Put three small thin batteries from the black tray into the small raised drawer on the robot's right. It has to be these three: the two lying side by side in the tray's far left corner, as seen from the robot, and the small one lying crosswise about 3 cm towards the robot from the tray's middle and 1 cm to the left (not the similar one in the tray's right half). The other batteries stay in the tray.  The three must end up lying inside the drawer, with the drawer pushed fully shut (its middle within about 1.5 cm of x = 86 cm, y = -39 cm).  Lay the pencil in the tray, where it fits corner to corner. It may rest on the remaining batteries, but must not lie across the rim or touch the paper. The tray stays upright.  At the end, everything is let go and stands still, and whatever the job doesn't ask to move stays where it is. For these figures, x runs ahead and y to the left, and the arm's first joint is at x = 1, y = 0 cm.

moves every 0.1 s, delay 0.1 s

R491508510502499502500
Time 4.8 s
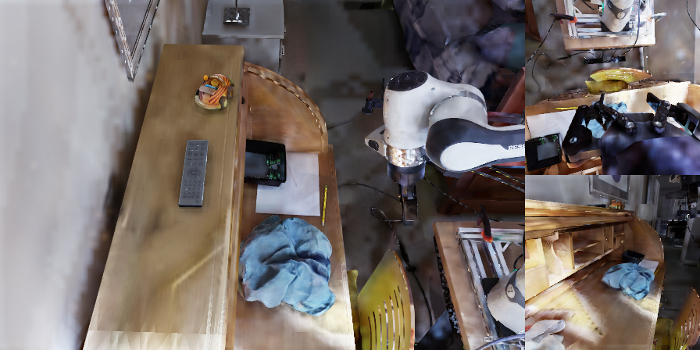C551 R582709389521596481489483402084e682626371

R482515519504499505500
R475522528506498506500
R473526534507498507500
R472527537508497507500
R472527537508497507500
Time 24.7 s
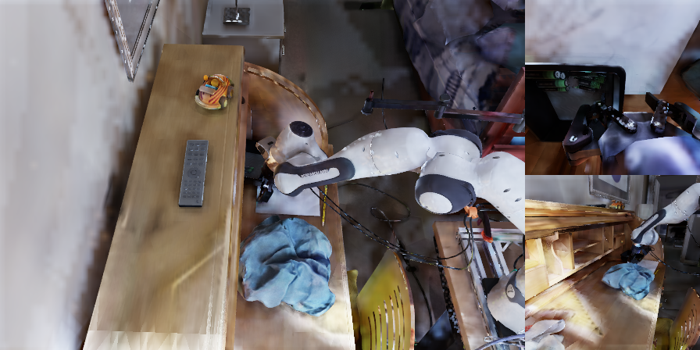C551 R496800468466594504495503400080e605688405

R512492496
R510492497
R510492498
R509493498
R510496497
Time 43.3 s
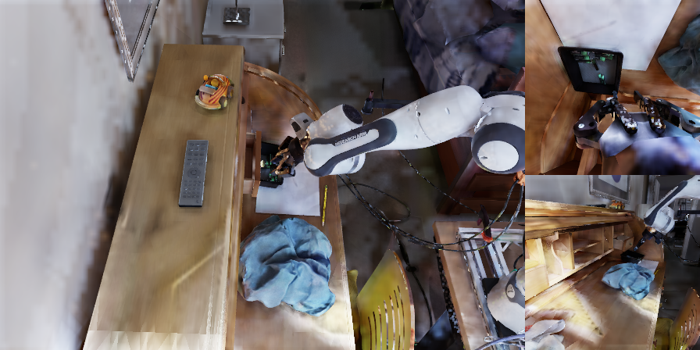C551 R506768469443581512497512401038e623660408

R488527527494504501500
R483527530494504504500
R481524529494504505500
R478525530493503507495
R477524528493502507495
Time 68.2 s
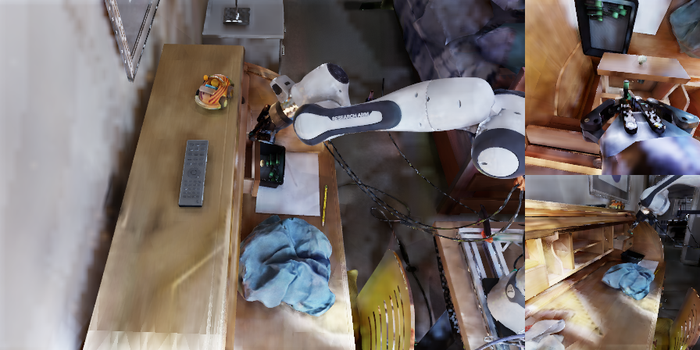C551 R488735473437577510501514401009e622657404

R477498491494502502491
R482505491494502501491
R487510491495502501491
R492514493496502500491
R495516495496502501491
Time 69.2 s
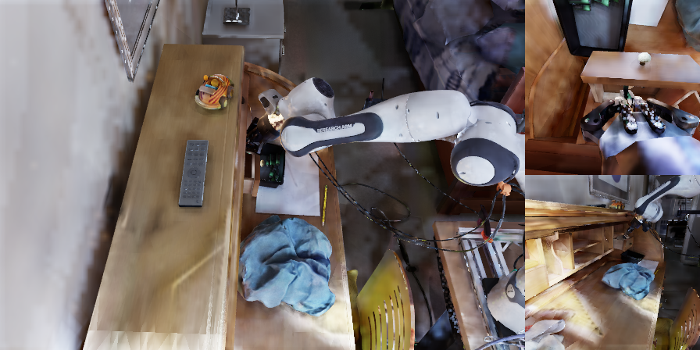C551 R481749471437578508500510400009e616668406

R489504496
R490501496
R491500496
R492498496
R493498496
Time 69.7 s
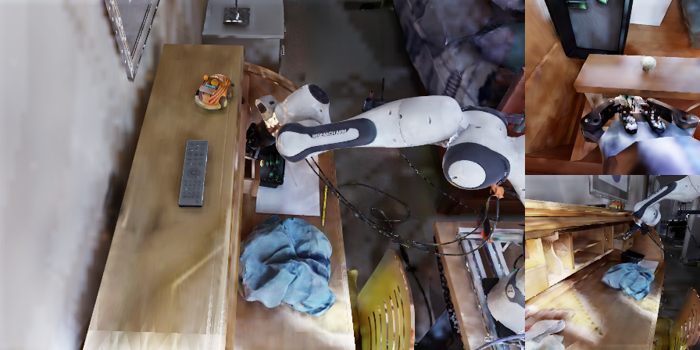C551 R479753471437577508499510400009e614671407

R493499495
R494499495
R494497495
R495495495
R496492495
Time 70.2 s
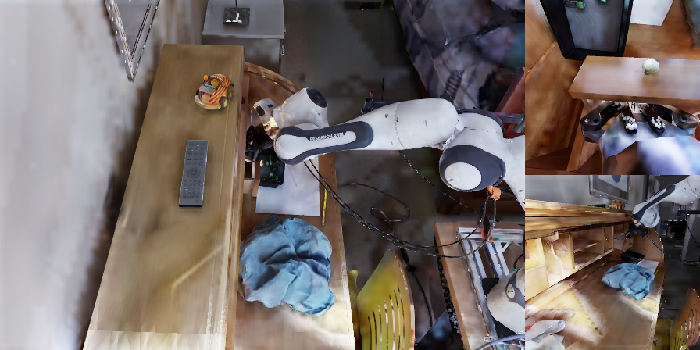C551 R478756471437577508499509400009e613673407

R496491495
R497491495
R497491495
R498492495
R499494496
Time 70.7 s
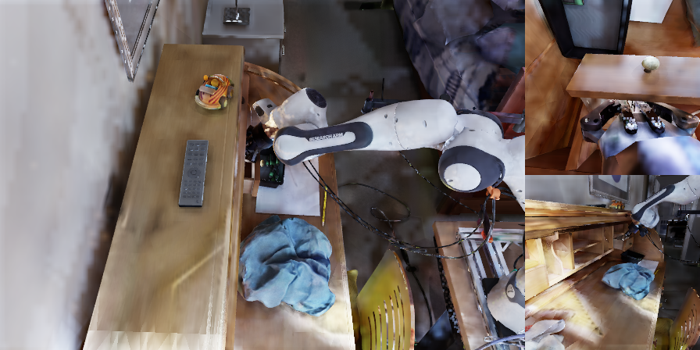C551 R477754470436577507499509400009e612673407

R501496498
R503497499
R504498500
R504499500
R504500500
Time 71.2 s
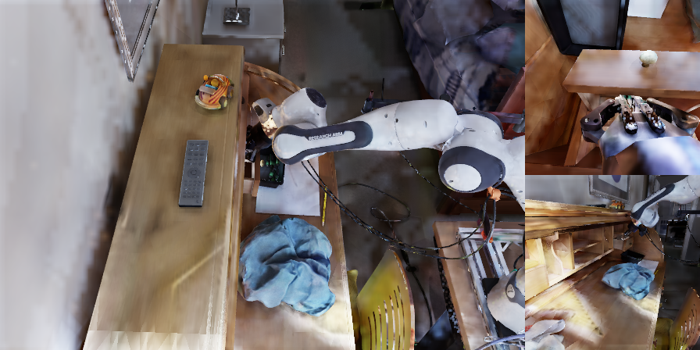C551 R476753470435576507499509400009e612673407

R504501500
R504502499
R503502499
R502501498
R501500499
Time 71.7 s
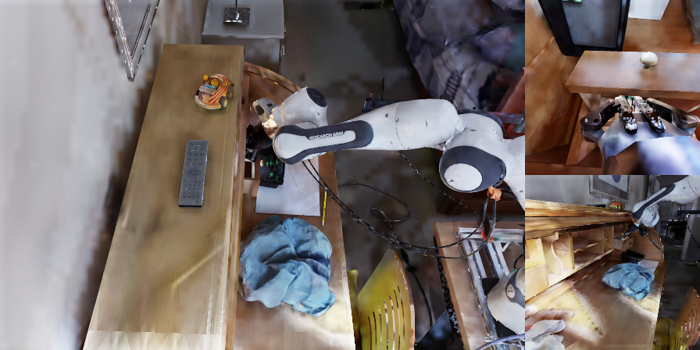C551 R477753470436576508499509400009e613673407

R501500499
hold
hold
hold
hold
R500500500500500500514
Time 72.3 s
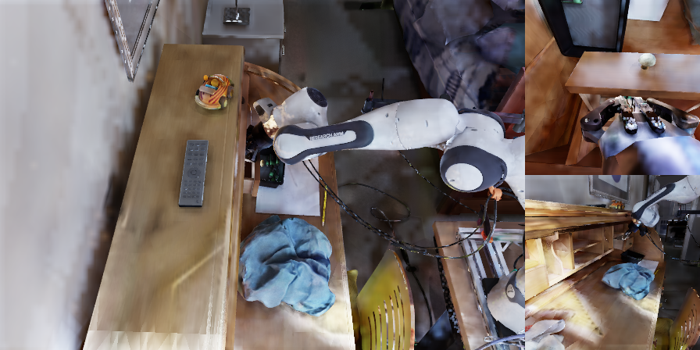C551 R477753470436577508499509400009e613672407

R500500500500500500512
R500500500500500500512
R500500500500500500505
hold
hold
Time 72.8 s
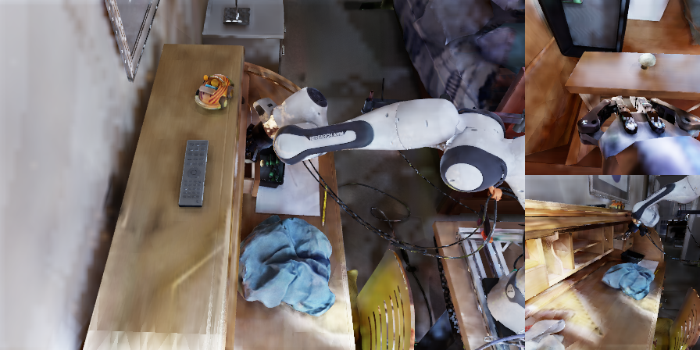C551 R478753470436577507499509400022e613671406

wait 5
R506495498
R512490497
R517484497
R521479498
R525476498
R527474497
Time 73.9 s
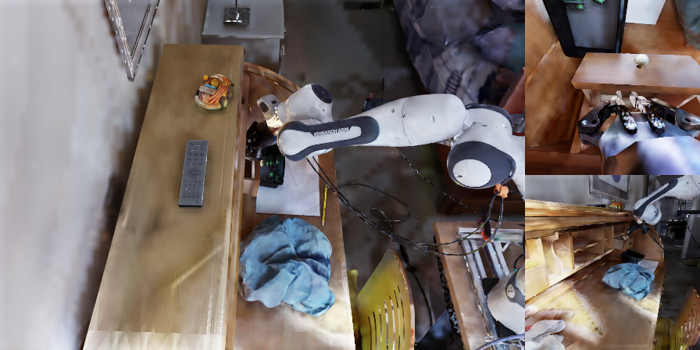C551 R482748470437577508499509400022e616666405

R529472494
R529470491
R532474489
R536479487501500502500
R541492486502499502510
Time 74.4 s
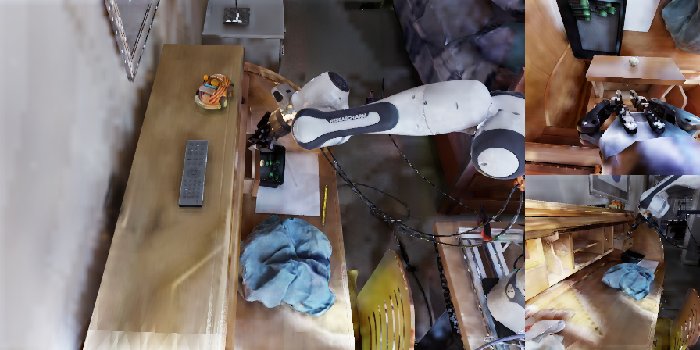C551 R492738469436577508498509400022e624655403

R546502486504500503510
R536505489504500502508
R531511491504500502506
R525514493504499502506
R512523497504499502506
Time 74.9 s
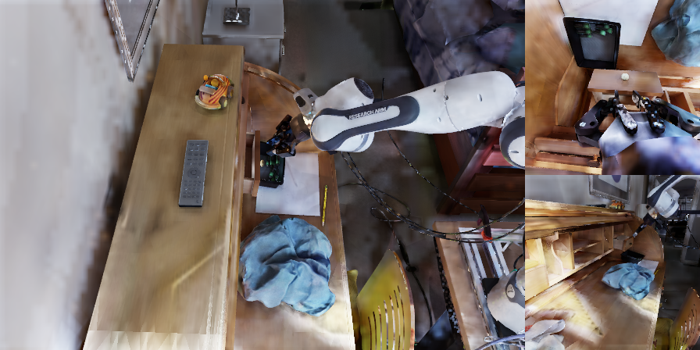C551 R506743465435575510499512401038e632648402

R500531503503500502500
R487532506502500502500
R477533508501501503500
R467523509501501503500
R458512510502501504500
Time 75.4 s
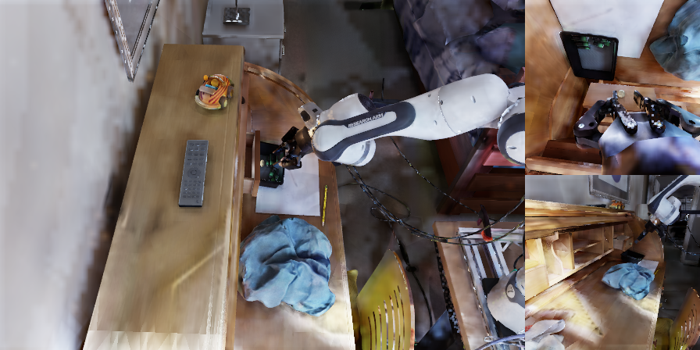C551 R507753464436576509500512401038e630650405

R454503511502501504500
R454499511502501504500
R456499510501502503500
R458500510
R459501509
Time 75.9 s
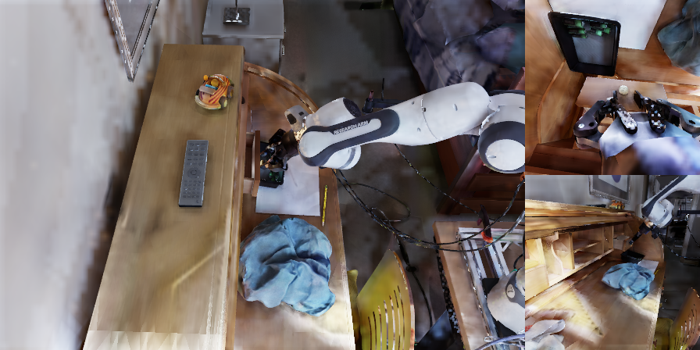C551 R497754465435575511499514401038e624656405

R459500508
R465500507
R467501506
R470502506
R472502506
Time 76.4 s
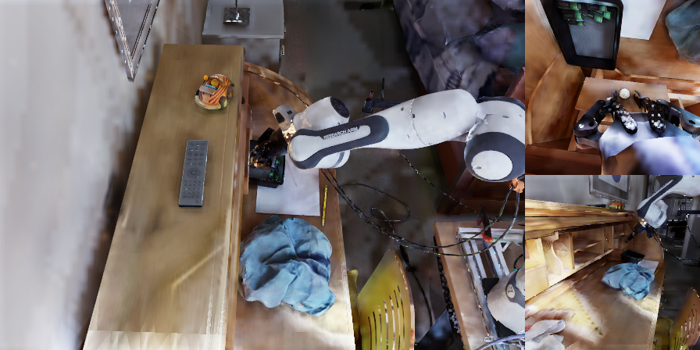C551 R489753465434575511499514401038e619660404

R474503506
R476503506
R476503505
R477502505
R479502503
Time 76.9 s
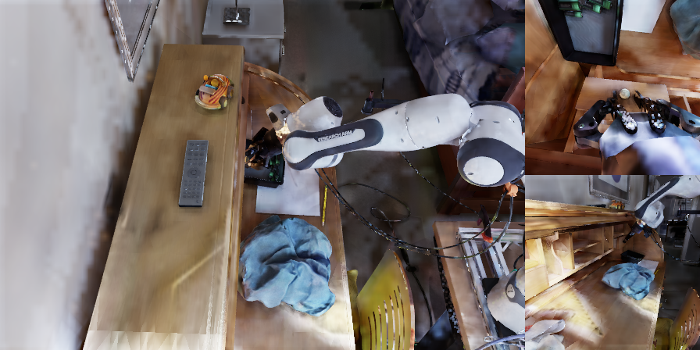C551 R484753465434575511499514401038e617663403

R481501502
R484502503
R485502503
R487503504
R487503504
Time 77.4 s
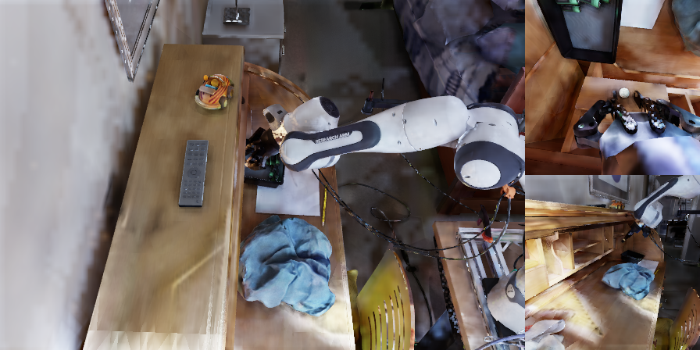C551 R483752465434574511499514401038e615664403

R488503504
R488503504
R489502504
R491501504
R493499503
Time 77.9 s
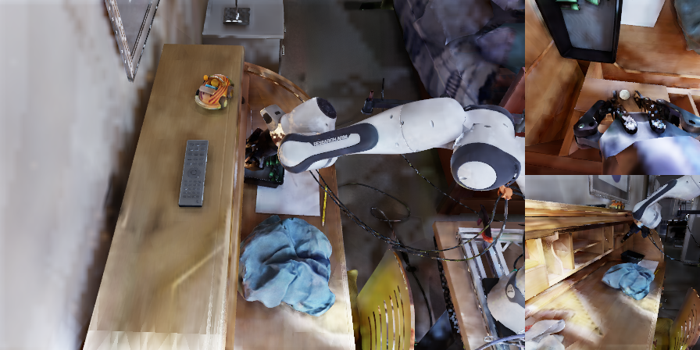C551 R481754465434574511498513401038e614666403

R496498502
R499497501
R501498500
R502498500
R502499499
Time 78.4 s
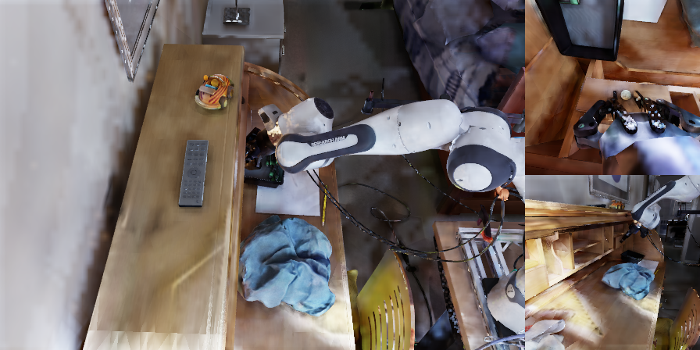C551 R479754466434574511498513401038e614667404

R502499499
R502499499
R502499499
R502499499
R502499499
R502499499
R516501499
R530502499
R540505499499503499500
R545505497499505499500
R546507494497511499500
R545509491496516498500
R543511490494521497500
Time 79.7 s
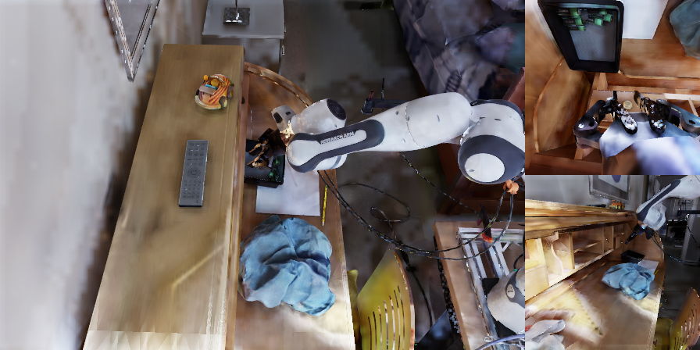C551 R492757467436576515489510401038e618661403

R542512492493524497500
R540512494493526497495
R540512495493526497495
R539512496494526497495
R539511496494526497500
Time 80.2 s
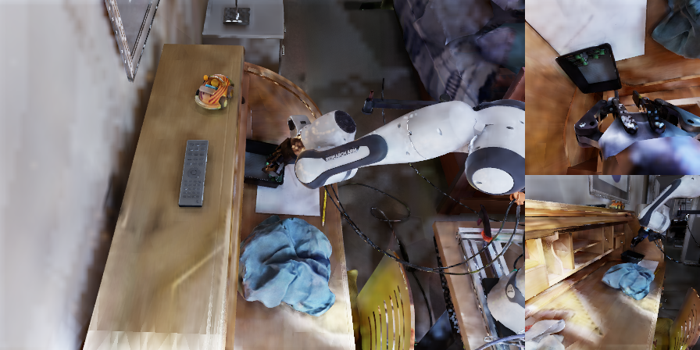C551 R504763466447581525461502408032e617656393

R538511496494526498500
R538512495493526498500
R537513495492526498500
R537514495492525497500
R536515495492525497500
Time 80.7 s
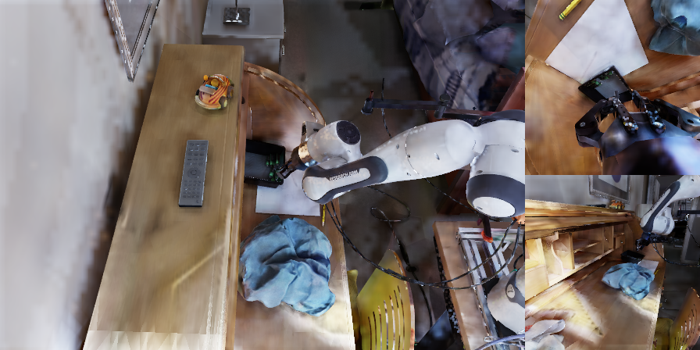C551 R518767466461586534431497428031e614655380

R535516496492525497500
R534518496492525497495
R533520497493525496495
R532520498493524496495
R531520499494524496500
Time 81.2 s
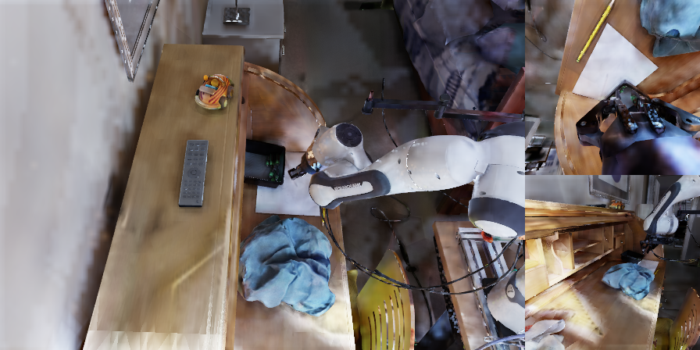C551 R529771465475591534413494452026e612655372

R531520499494524496500
R531520499494524496500
R531519499494524496500
R531519499494524496500
R529518499494523496500
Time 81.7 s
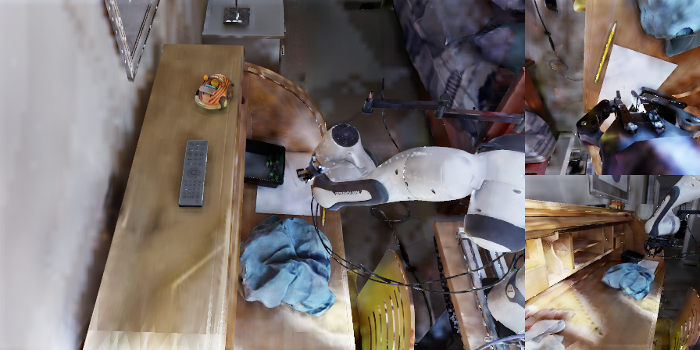C551 R541777464490595531402495482025e610657367

R525516499495520497500
R521515499496517498500
R513511499497511499500
R511510498497509499495
R509509497497508499495
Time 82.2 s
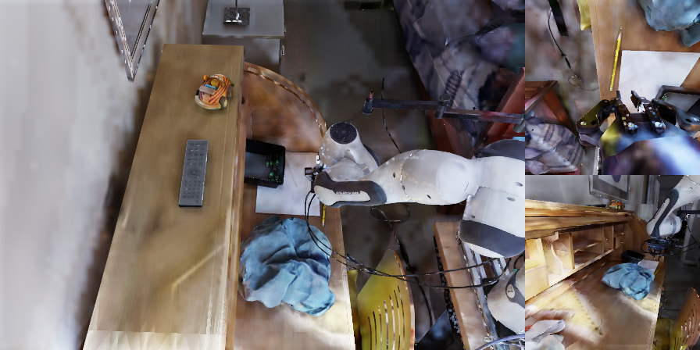C551 R548781464499596527400498503023e609659365

R509509497497508499500
R508509498498508499500
R507510498498508499500
R507510498498507499500
R505509498498506500500
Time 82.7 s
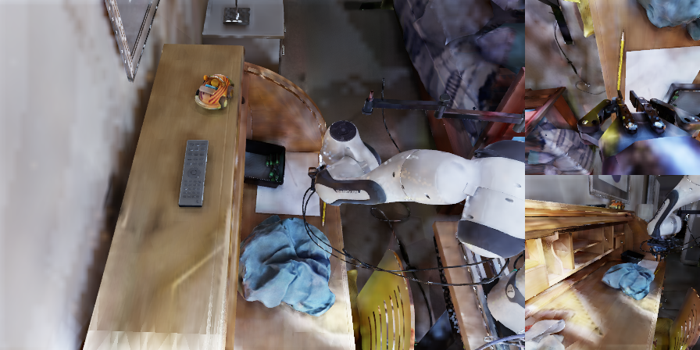C551 R553782464503597523401500514020e608659365

R502507499499503500500
R500506499
R498506499
R498505499
R498505499
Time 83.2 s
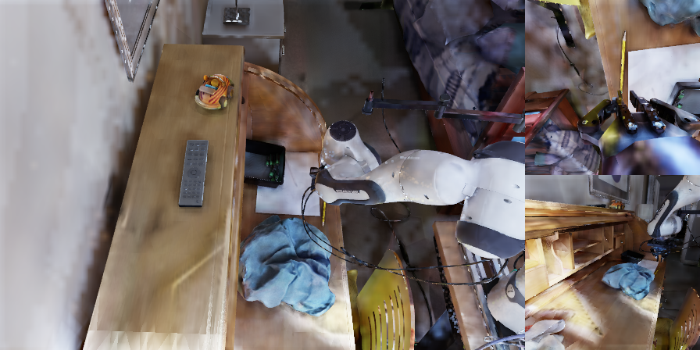C551 R553783464504597523401500516020e608660365

R498505499
R498503500
R498502500
R498500501
hold
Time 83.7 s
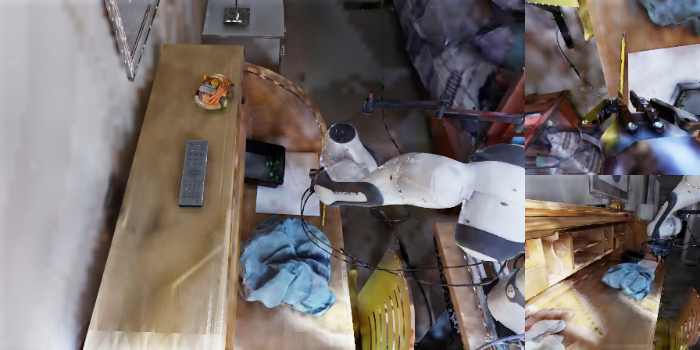C551 R553784463504597523401500516020e607661365

hold
hold
hold
hold
hold
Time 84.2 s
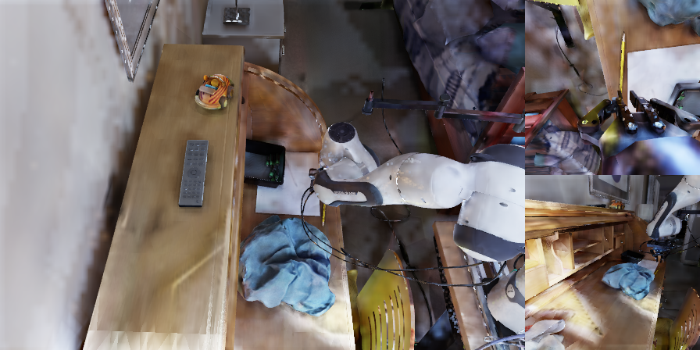C551 R553784464504597523401500515020e607661364

R500512494
R499523489
R499523490
R499527490
R499526492
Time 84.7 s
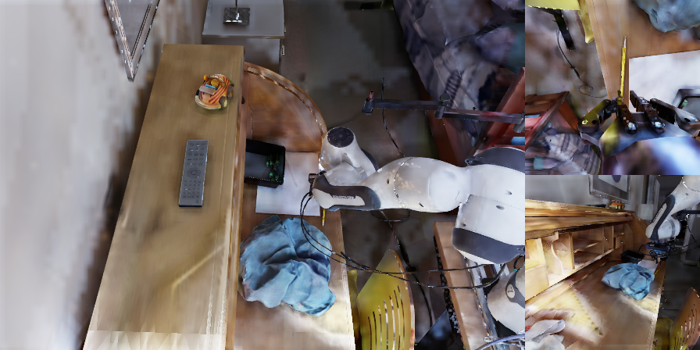C551 R553789460505598521401502515020e606663364

R498525493
R498520496
R498517499
R498515500
R498514501
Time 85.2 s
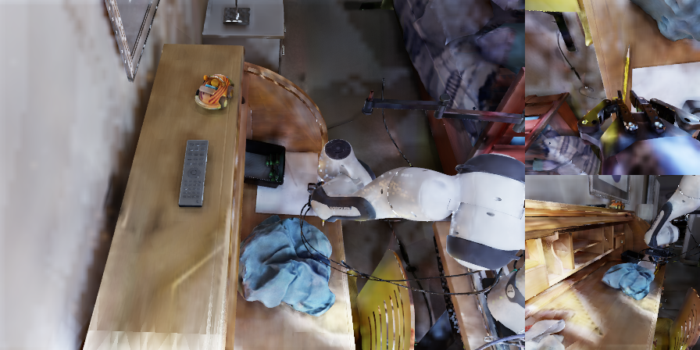C551 R553796457506598521401502515020e604667363

R497513501
R497512501
R497512501
R497512502
R497510502
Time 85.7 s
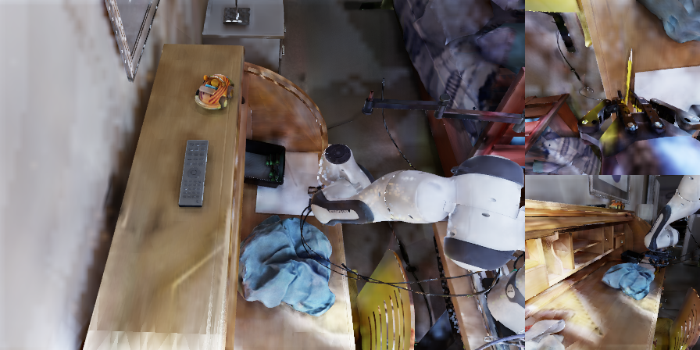C551 R553800457506598521401502516020e603668364

R497508503
R496505503
R496504503
R496503502
R496503502501499502480
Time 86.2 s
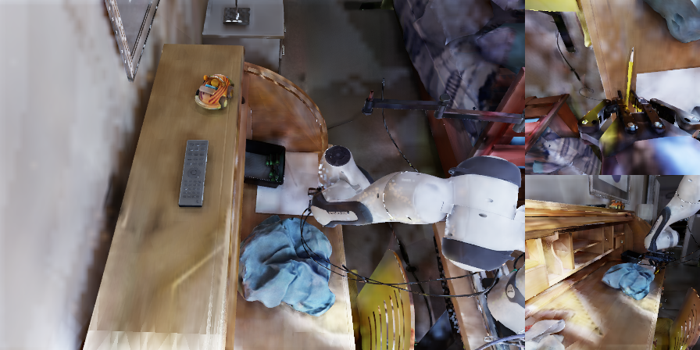C551 R553801457505597522401502516020e602669364

R497503501501499502480
R499503500500500501482
R502503499499500500491
R502503498499500500494
R502503497499500500494
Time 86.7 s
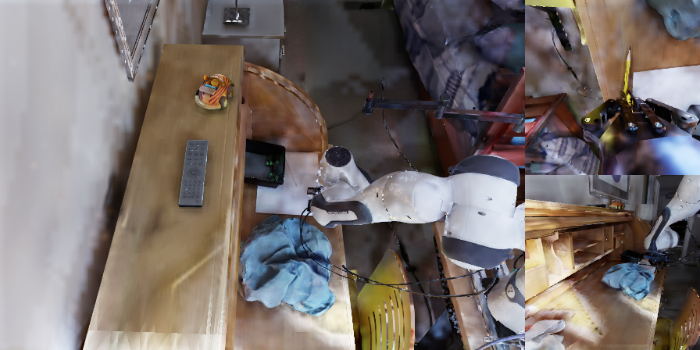C551 R552801458503597523401500515006e602669365

R502503497499500500494
R502503497
R502503497
R502503497
R502503497
R502503497
R502503497
R502503497
R502503497
R502503497
R502503497
R502503497
R502503497
R502503497
R502503497
R502503497
R502503497
R502503497
R502495497
R501488497
R499471497
R498454498
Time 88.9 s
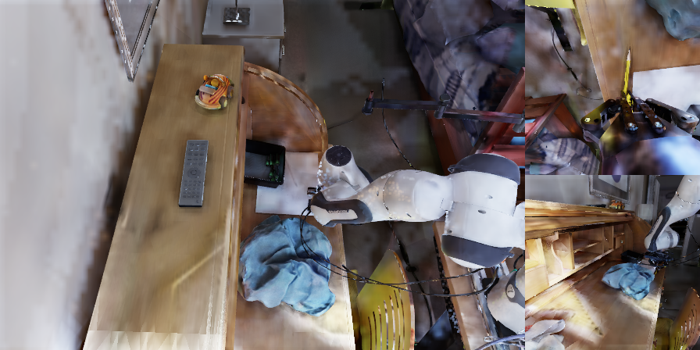C551 R551799459503597523401499515006e603667365

R490445502500496500494
R484443505500493501494
R475455510501489502494
R470467516501485502494
R470477518502485501494
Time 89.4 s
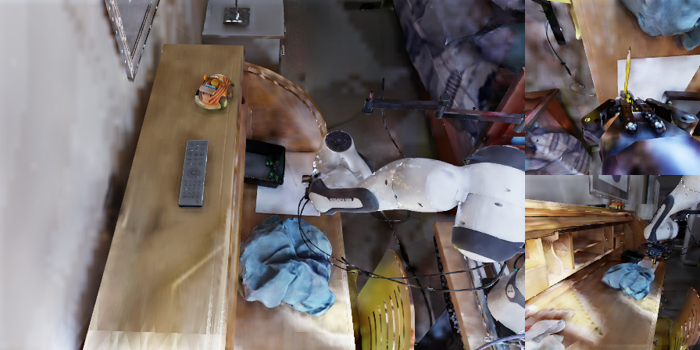C551 R542785463495597525400494503006e606663367

R467484522502484502494
R463486524503483502494
R464488524504483503494
R461489526505482503494
R460490527505482503494
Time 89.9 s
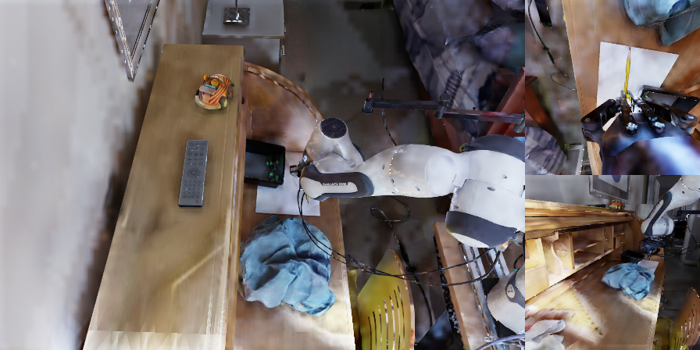C551 R531781470485596525402489484006e606664375

R461492526505483502494
R459493527505483502494
R457493528506482503494
R459494526506483503494
R458495527506482503494
